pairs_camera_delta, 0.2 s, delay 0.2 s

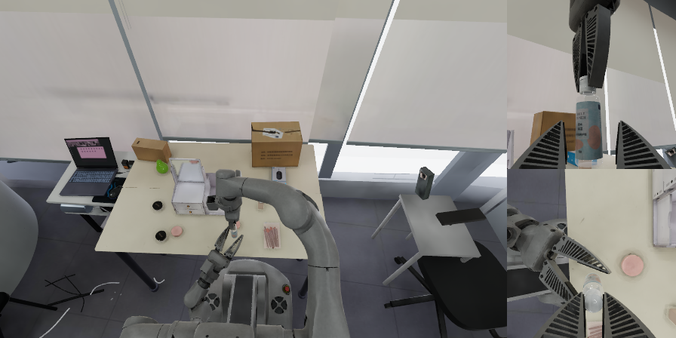R -89 251 1186, 0 64 77, 7 -76 64, 22. L -88 297 1237, 53 -84 15, 82 45 -36, 66. Camera 1264, 0 -64 -77

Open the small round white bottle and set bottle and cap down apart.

R: position x=+0 y=+0 z=+0 grip=-7 | L: position x=-4 y=-3 z=-3 rotation rx=-10.9 ry=-1.9 rz=+10.2 grip=+2
